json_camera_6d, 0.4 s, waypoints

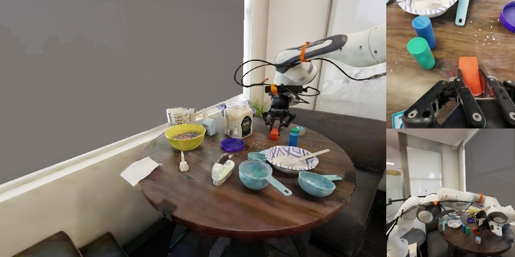R 349 15 808, -29 91 -30, -85 -11 51, 29. Camera 374, -9 -92 -38
{"arm": {"position": [0.349, 0.015, 0.808], "rotation": [-0.431, -0.404, -0.807, -0.854, -0.107, 0.510], "gripper": 0.029}}

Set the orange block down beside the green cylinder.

{"arm": {"position": [0.347, 0.018, 0.812], "rotation": [-0.432, -0.401, -0.808, -0.850, -0.118, 0.514], "gripper": 0.048}}
